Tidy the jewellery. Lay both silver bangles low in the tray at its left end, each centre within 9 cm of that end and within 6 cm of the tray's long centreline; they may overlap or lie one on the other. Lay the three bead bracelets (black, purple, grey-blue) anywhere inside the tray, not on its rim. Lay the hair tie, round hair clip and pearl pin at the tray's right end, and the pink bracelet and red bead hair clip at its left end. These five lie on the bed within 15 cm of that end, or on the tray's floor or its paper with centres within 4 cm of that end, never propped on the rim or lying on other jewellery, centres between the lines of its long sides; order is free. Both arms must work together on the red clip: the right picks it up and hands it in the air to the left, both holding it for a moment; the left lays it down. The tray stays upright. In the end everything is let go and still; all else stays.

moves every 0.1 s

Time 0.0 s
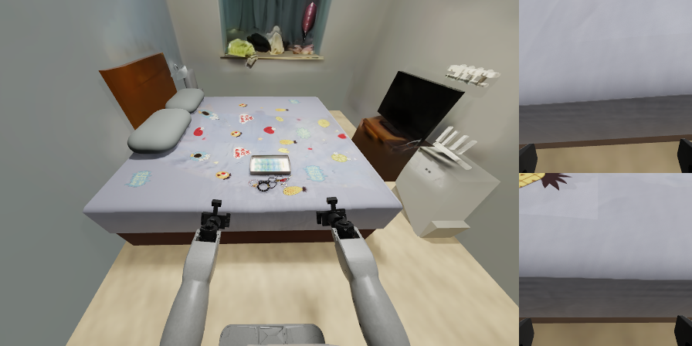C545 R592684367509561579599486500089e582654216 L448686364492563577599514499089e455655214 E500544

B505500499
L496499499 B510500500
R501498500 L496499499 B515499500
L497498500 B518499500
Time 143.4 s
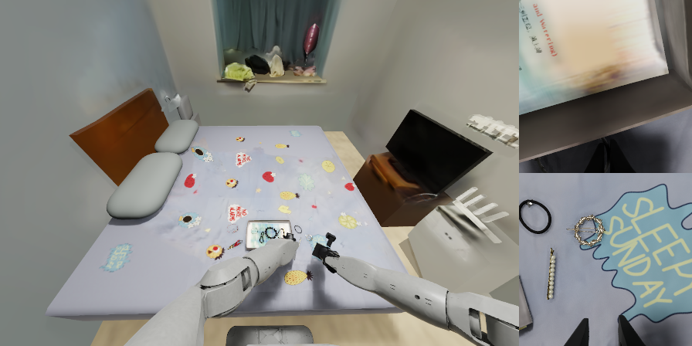C544 R582730337506582557589522460019e640621243 L540754335505600509595498469004e472637270 E500544

L497478495505500496496
L494477493507500494496
L493478493509500494496
L492478493509500494496
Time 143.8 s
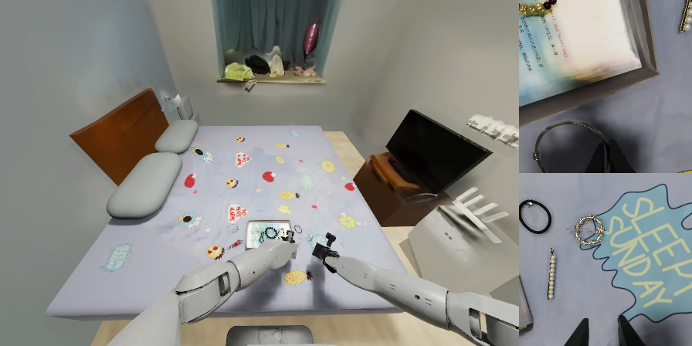C544 R582730337506582557589522460019e640621243 L540743336513597521595494469004e456639268 E500544

L495476493509500493496
L497480495508499494496
L497485495507499496496
L496494494503500499496
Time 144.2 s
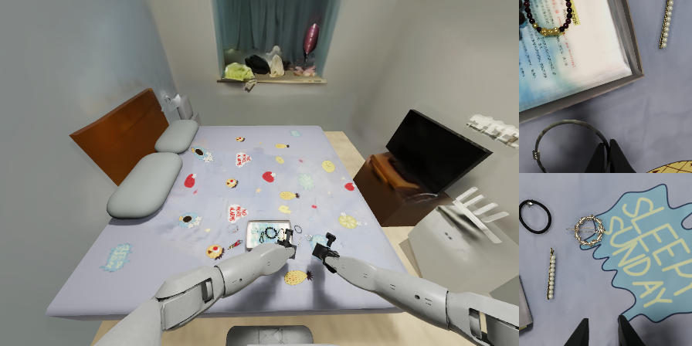C544 R582730337506582557589522460019e640621243 L539734336520593532594490468004e445640265 E500544

L498500493
L499502494
L499502495
L499502495
L499503495
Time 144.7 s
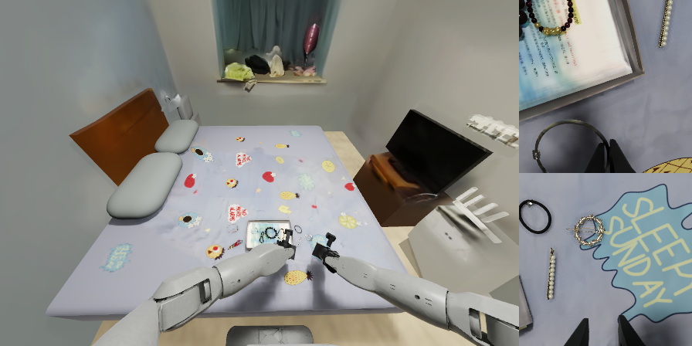C544 R582730337506582557589522460019e640621243 L538734336520593532594490468004e444640264 E500544

L500502495
L500501496
hold
hold
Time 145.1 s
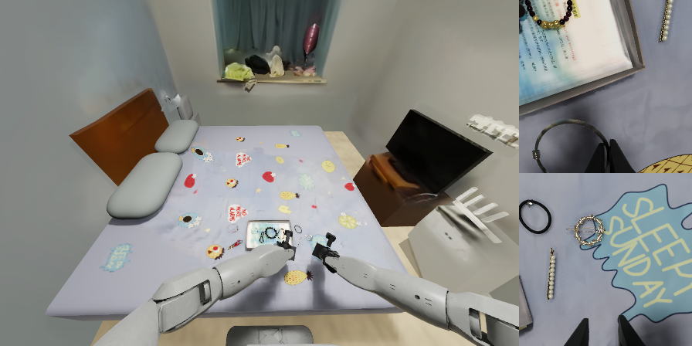C544 R582730337506582557589522460019e640621243 L538735334520593531594490468004e444640264 E500544

hold
hold
R499500500500500499540 L491499505
R499500501500500499540 L482499510499500501497
R499500501500500500527 L473499517499499503497
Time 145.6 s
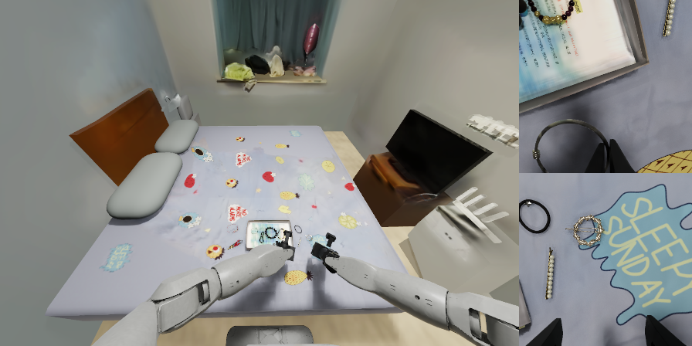C544 R583731337506582557589521460055e640621243 L536736334519594530594491468004e442639264 E500544

R500499500500500500508 L466498522499499503497
L464495527500499503497
L465493529500499503497
L466494528499499503497
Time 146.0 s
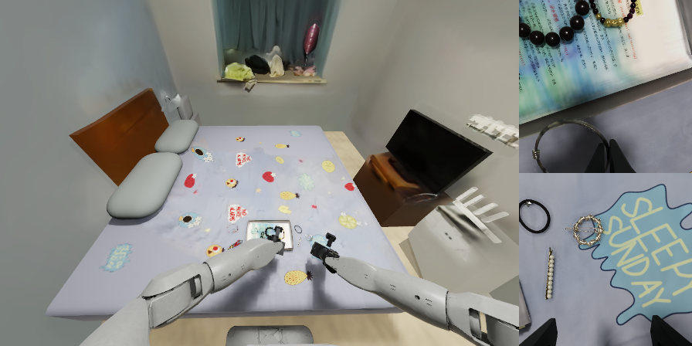C544 R583731337506582557589521460059e640621243 L522736341515595527595494468004e437637266 E500544

L467495526499499503497e490492507
L467494526500499503497e490492507
L467495525500499503497
L466496524499500503497
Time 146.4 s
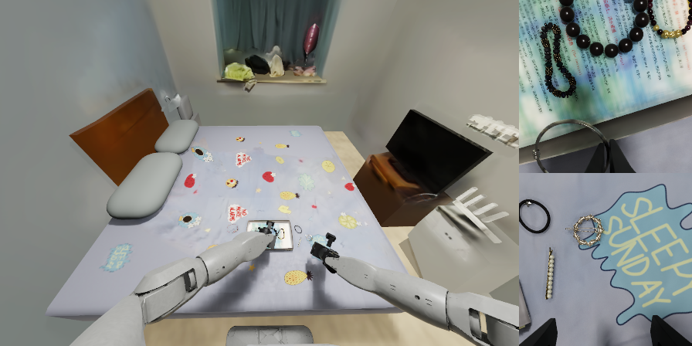C544 R583731337506582557589521460059e640621243 L510736348511596525595497469004e433634269 E500544

L466495525499500503497
L466495526500499503497
L466497526500499504497
L475510521
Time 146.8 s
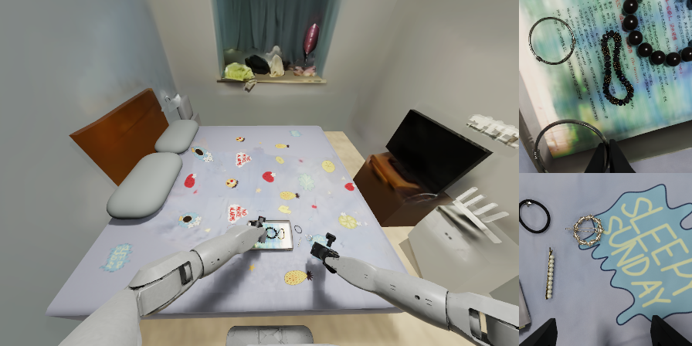C544 R583731337506582557589521460059e640621243 L497737355507597523595500470004e431632272 E500544

L484519516
L491513510
L504510505
L509511505
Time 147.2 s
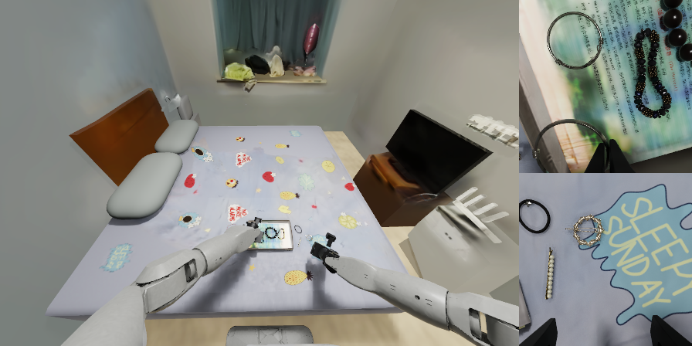C544 R583731337506582557589521460059e640621243 L493745357506597523596501470004e434632273 E500544

L506512506
L504510505
L502504506
L502502506
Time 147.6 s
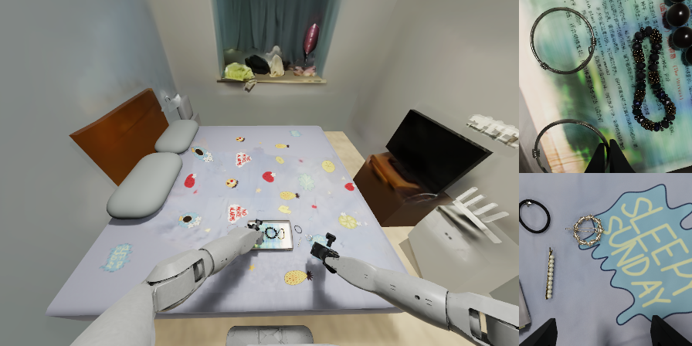C544 R583731337506582557589521460059e640621243 L494750357506597523596501470004e439633274 E500544

L502502506e506496507
L502503505e508496507
L503501508
L503500510
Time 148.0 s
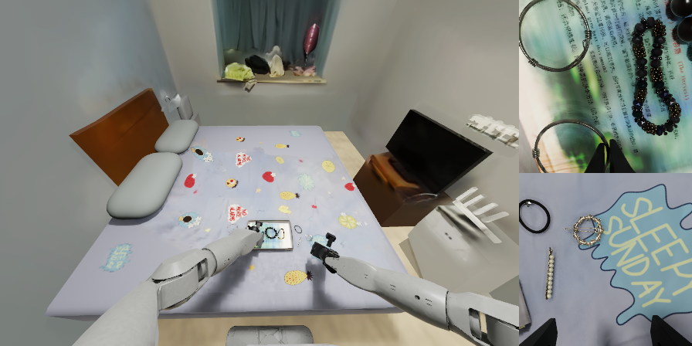C544 R583731337506582557589521460059e640621243 L494753356506597523595501470004e442633275 E500544

L503500509
L503498507501500500514
L502496507501500500514
L502495507501500500511
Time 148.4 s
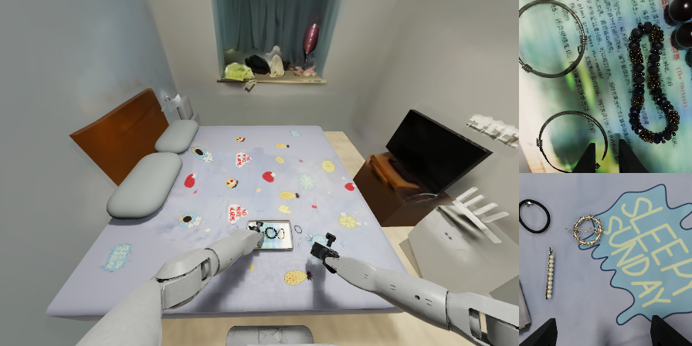C544 R583731337506582557589521460059e640621243 L495754357506597523596502470015e444633275 E500544

L501495507
L500495507
L501495507
L500496506
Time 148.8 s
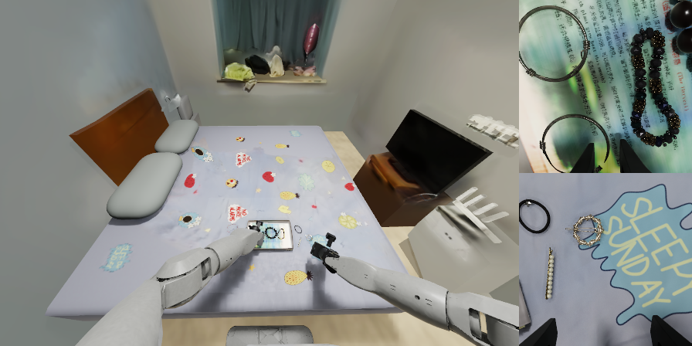C544 R583731337506582557589521460059e640621243 L495754358505597523596502471016e444633275 E500544

L500497504
L501498501
hold
hold
L499489500501500500500
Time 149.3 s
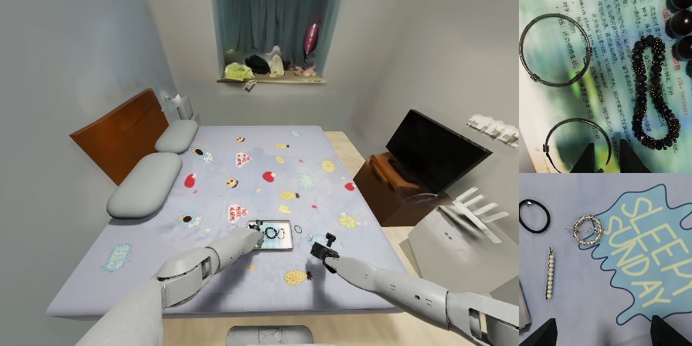C544 R583731337506582557589521460059e640621243 L495753358505597524596502471016e444633276 E500544

L499478500502500501500
L498469498503500501500
L490467496504499502500
L480473488503499501540
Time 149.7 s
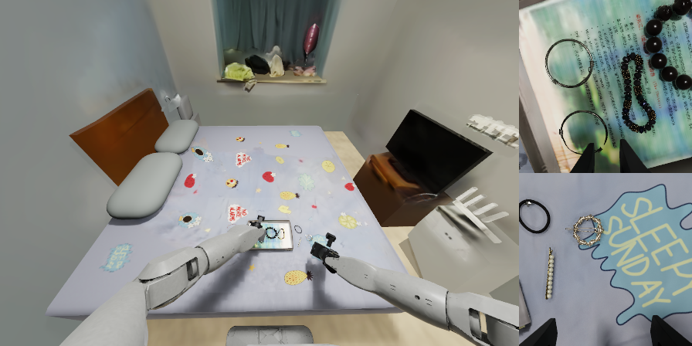C544 R583731337506582557589521460059e640621243 L496739360504595530595505470024e433630274 E500544

L474480481503500501540
L467492473502500502528
L465500469502499502509
L465501470502499502500
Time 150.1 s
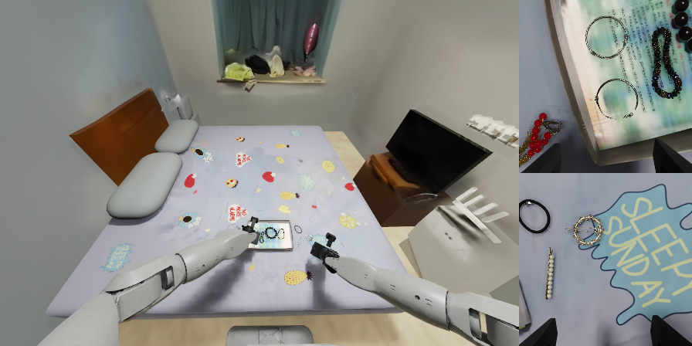C544 R583731337506582557589521460059e640621243 L486733353502594535595508471058e418628268 E500544

L465500472502500502500
L466498473502500502500
L466498474503499503500e471496472
L466499473503499503500e472496471
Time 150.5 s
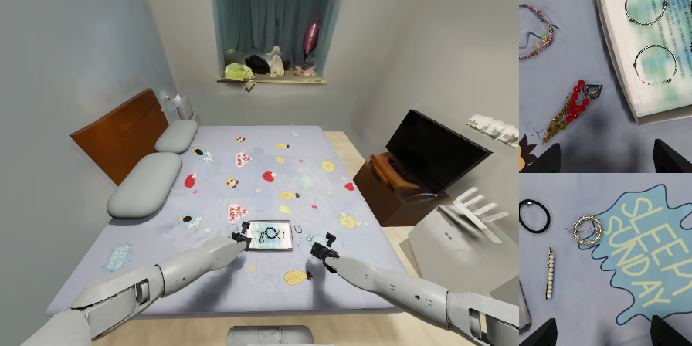C544 R583731337506582557589521460059e640621243 L473731346500591541595513472059e405626260 E500544

L467501469502499502500
L467501468501500502500
L465498472502500502500
L465497474503499502500
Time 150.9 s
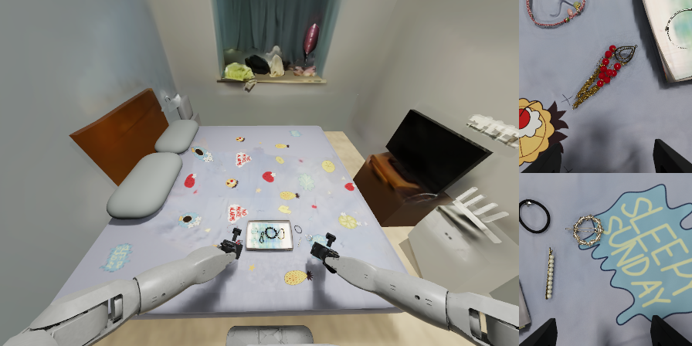C544 R583731337506582557589521460059e640621243 L462729338498589545595515473059e395623251 E500544

L468498475502499502500
L478501479
L483501482500500501500e489496483
L484499485502500501500e490496483
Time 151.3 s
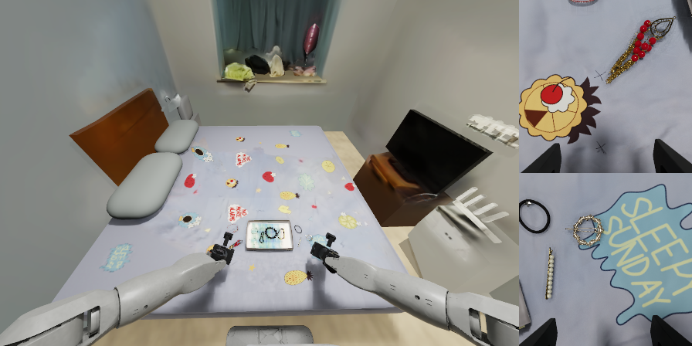C544 R583731337506582557589521460059e640621243 L452728333495588548595519475059e388619246 E500544

L487501482
L488503482
L488502486500500501500
L490500490
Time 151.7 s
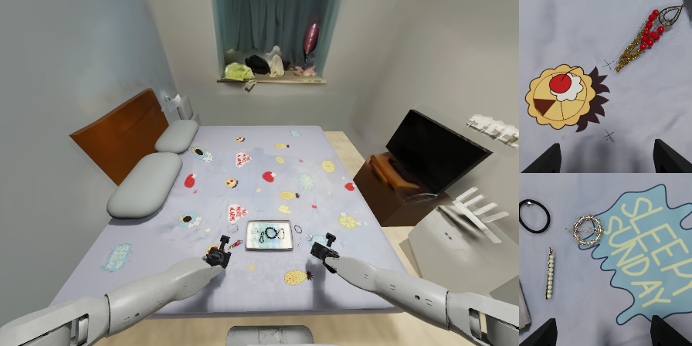C544 R583731337506582557589521460059e640621243 L448727329495587549595519475059e386617242 E500544

L493501490
L494501489500499501500
L493501489
L493501489
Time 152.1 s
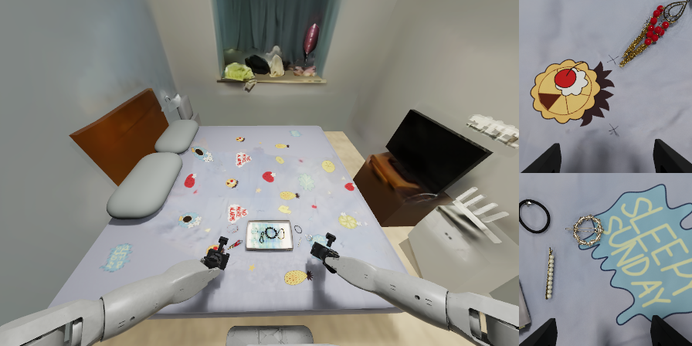C544 R583731337506582557589521460059e640621243 L447727327495586550595520476059e384616241 E500544

L495502491
L496502493
L499502494
L499502494
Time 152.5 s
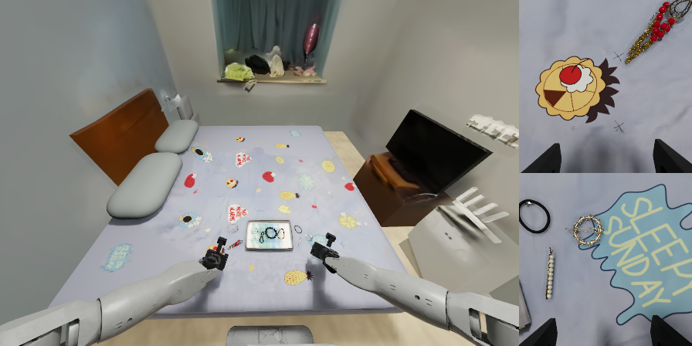C544 R583731337506582557589521460059e640621243 L445727327494586550595520476059e384616240 E500544

L500502494
L500502495
L500500498
hold
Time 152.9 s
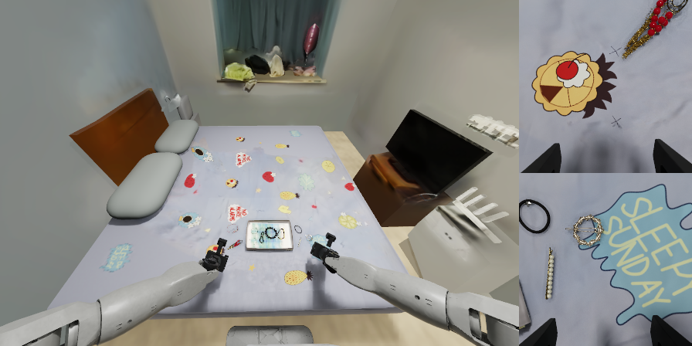C544 R583731337506582557589521460059e640621243 L446728325494587549595520476059e384616240 E500544

hold
hold
hold
hold
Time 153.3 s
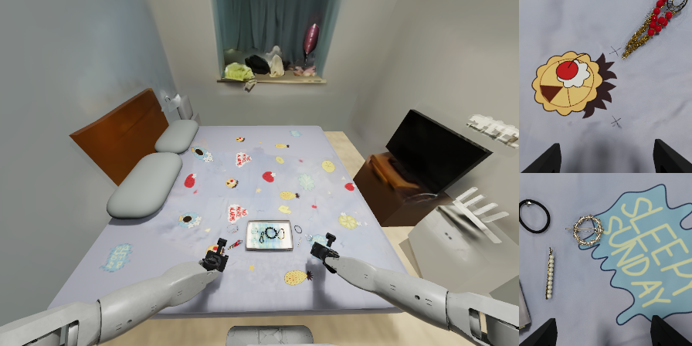C544 R583731337506582557589521460059e640621243 L446727325494587549595520476059e383616240 E500544

hold
hold
hold
hold
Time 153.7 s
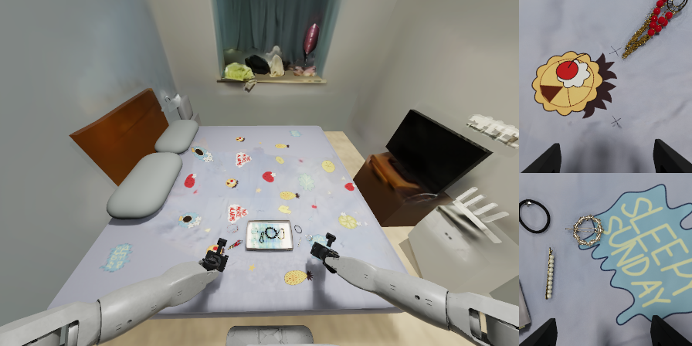C544 R583731337506582557589521460059e640621243 L446727325494587550595520476059e383616240 E500544

hold
hold
hold
hold
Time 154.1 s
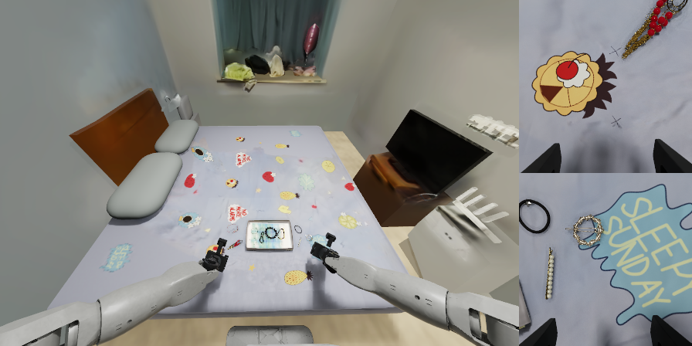C544 R583731337506582557589521460059e640621243 L446727325494587550595520476059e383616240 E500544

done
